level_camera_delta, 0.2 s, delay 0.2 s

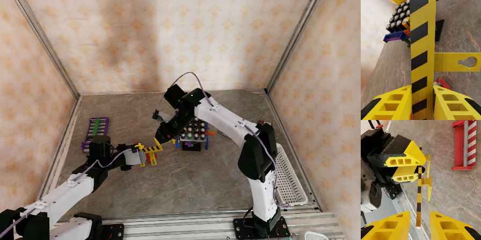R -64 630 395, -60 75 -26, 50 61 62, 21. L -147 696 389, 69 45 57, 24 59 -77, 21. Camera 833, 1 78 62, 100 -2 0

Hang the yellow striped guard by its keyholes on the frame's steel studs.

R490510496500501499499 L500501499499500500479
